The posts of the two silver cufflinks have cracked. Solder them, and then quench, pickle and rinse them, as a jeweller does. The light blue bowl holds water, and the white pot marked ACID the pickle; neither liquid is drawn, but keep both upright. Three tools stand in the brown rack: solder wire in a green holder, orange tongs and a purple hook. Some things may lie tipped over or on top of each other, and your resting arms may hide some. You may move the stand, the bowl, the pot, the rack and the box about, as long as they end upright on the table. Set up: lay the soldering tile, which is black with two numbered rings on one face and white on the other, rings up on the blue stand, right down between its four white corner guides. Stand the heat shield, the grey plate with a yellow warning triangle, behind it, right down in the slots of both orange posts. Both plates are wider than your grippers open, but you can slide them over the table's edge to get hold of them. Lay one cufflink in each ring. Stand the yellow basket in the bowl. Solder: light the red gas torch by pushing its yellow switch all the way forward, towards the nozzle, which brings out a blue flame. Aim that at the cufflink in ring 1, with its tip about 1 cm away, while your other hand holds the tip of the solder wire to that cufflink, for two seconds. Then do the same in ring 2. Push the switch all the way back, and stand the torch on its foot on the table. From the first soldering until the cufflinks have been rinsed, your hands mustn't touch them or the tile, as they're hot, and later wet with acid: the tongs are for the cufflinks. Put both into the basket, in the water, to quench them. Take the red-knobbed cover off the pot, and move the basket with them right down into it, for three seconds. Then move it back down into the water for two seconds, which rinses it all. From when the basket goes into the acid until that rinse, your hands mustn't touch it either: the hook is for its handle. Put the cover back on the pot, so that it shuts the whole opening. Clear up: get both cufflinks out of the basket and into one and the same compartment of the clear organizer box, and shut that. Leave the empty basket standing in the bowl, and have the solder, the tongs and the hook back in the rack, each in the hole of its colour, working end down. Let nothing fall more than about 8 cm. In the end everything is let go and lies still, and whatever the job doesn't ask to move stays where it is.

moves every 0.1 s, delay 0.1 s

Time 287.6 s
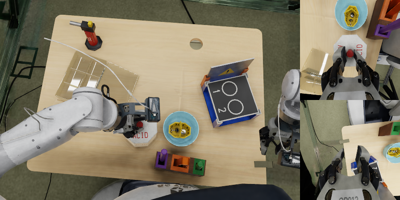C573 R593721283491587451401499517036e611603267 L502731304552585504507500400021e404670258

hold
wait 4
L500501499500500499523
L500500499500500499523
L499500500500500500519
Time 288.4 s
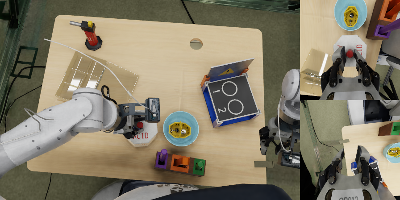C573 R593721283491587451401499517036e611603267 L502732304553585504507500400032e403671258

hold
hold
hold
L492484500
L485469499
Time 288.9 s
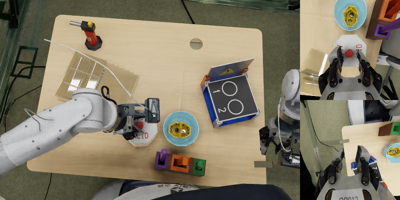C573 R593721283491587451401499517036e611603267 L501731303553585503507499400043e403670258

L495470503502501505500
L508480503502502509500
L527493501501504510509
L534505501500504512509
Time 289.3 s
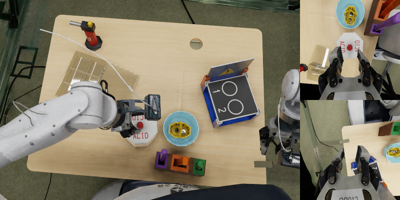C573 R593721283491587451401499517036e611603267 L501722304544590503506501400045e405668262

L528507500500503509505
L526508502500503509506
L529512503500503512506e542493538
L527509501500503509500e534485534
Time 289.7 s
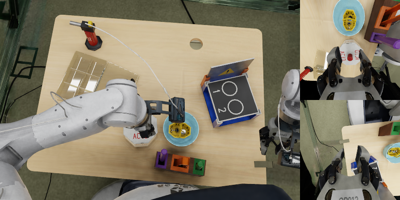C573 R593721283491587451401499517036e611603267 L512726304530595501502501400055e420673275

L523509502501503511506
L524511503501503512505
L526509501500503510500
L513506502500501505500e522481517
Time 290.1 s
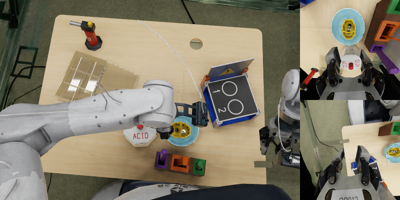C573 R593721283491587451401499517036e611603267 L523730304515599500497501400061e436670286

L511505502500501504506e517476517
L507505506502501507506
L511505502501502506500
L509504501500501504500
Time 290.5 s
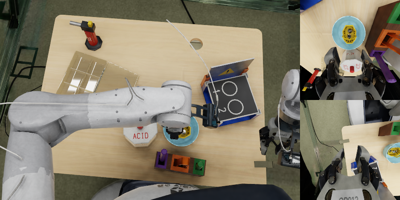C573 R593721283491587451401499517036e611603267 L528732304508600500495501400067e445664292

L508503501500501503500e516480510
L507503501500501503500e515475511
L504502506502501504500
L505503503501500504500
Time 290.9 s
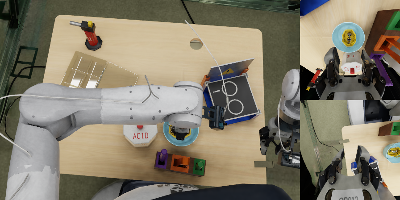C573 R593721283491587451401499517036e611603267 L531734304504600500494500400067e452659295

L505502501500500503500e515484506
L503501501e509484505
L499500505
hold
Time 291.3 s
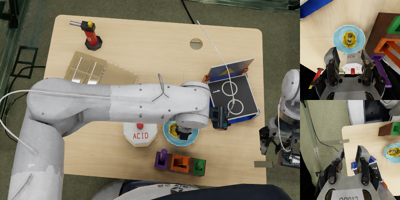C573 R593721283491587451401499517036e611603267 L533734304501600500493500400067e456655296

hold
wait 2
L500510501
L499518501
L498521498e506497501
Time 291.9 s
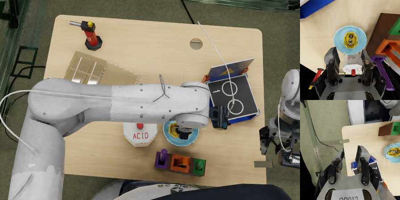C573 R593721283491587451401499517036e611603267 L533737305501600501494501400067e457655296

L499517498e507492502
L497512502
L498510501
L499509500
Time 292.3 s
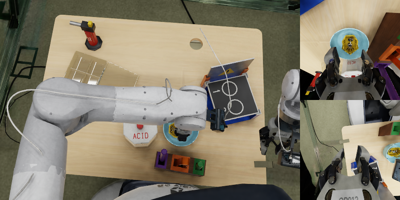C573 R593721283491587451401499517036e611603267 L533743305501600500494500400067e458654297

L500509499e506495501
L499509499e506493502
L498507501
L499506500
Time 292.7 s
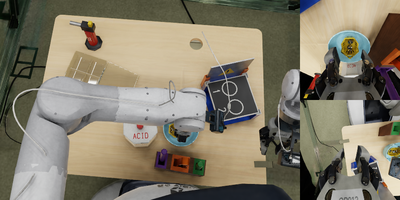C573 R593721283491587451401499517036e611603267 L533746305501600500494500400067e460653297

L500504500
L500502499
L500501499500501500460
L500501499500501500460
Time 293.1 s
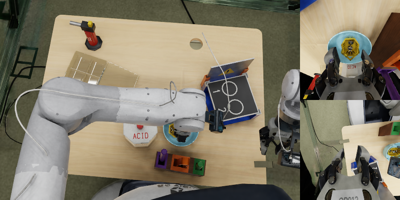C573 R593721283491587451401499517036e611603267 L533747305501600500494501400061e460654297

L500501499500500500460
L499501499500500500460
L499501499500500500460
hold
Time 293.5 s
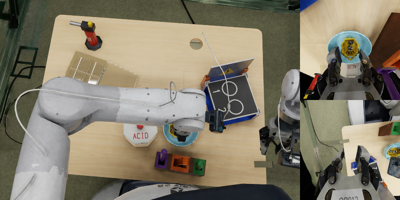C573 R593721283491587451401499517036e611603267 L533747305501600501493501400054e460653297

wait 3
L500482499
L500464499
L497452505501499499490
L491452508501498499490
L478458514501494500490e476465502
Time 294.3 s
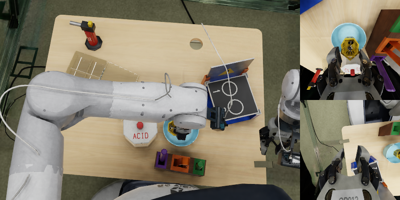C573 R593721283491587451401499517036e611603267 L531734305500600500495500400054e456647298

L468463518501491499490e469463499
L463477522502491500490
L466489519501492500490
L469495514500493500490
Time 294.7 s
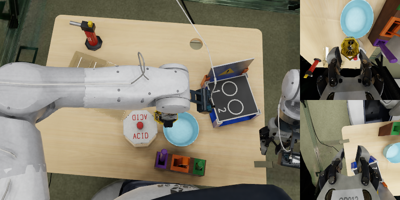C573 R593721283491587451401499517036e611603267 L518722311500600501506501400054e444636297

L469497515500492500490e478486493
L468499515500492500490e479486493
L466499517501492501490
L467500516500492500490
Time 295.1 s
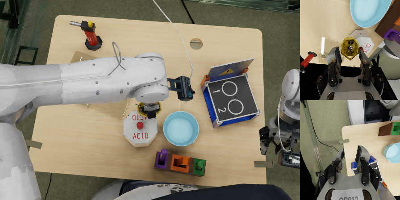C573 R593721283491587451401499517036e611603267 L505722317500600501518501402054e435632294

L468500516500492499490
L467500517500492500490
L467500517501492500490
L467500517501491500490
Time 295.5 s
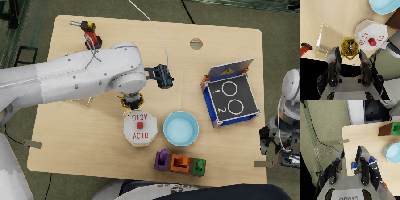C573 R593721283491587451401499517036e611603267 L492723323500600500528500404054e426632291

L467500517500491500490e485494491
L468500517500492500490e487495491
L467499518501492500490
L467500517501492500490
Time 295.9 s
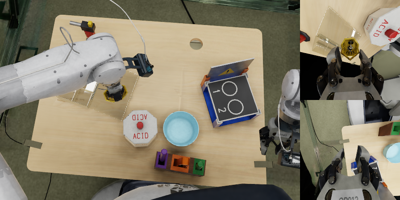C573 R593721283491587451401499517036e611603267 L478723330500600500540500408054e419631287

L467501517501491500490
L467501517500491500490
L467502517500492500490
L467505516500492500490
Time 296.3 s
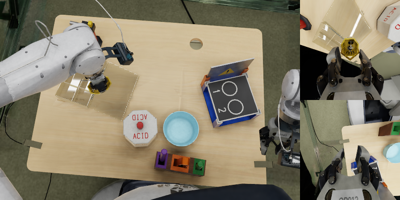C573 R593721283491587451401499517036e611603267 L465724336500600501550501413054e415631283

L468509515500492500490
L470510514500492500490
L481506509500495500490
L486507507500496500490
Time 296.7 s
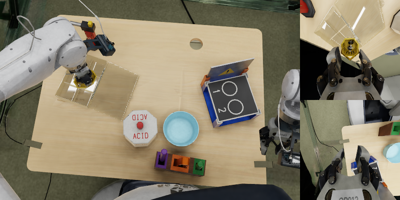C573 R593721283491587451401499517036e611603267 L453727342500600501559501419054e412633282

L488509507500497500490
L487509506500497500490
L490507505500497500490
L492505505
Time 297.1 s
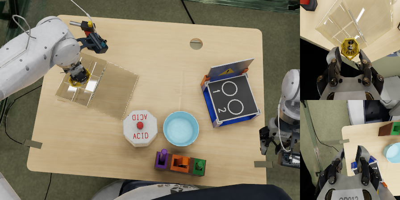C573 R593721283491587451401499517036e611603267 L448730344500600501562501422054e412634282

L494505504500498500490
L495504503
L494504503
L494504504501499500490
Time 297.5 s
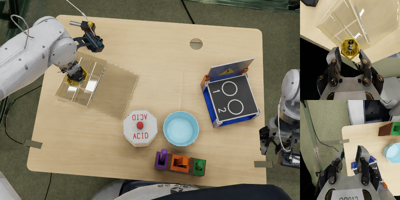C573 R593721283491587451401499517036e611603267 L446732345500600501564501423054e412636282

L495503504
L497502502
hold
hold
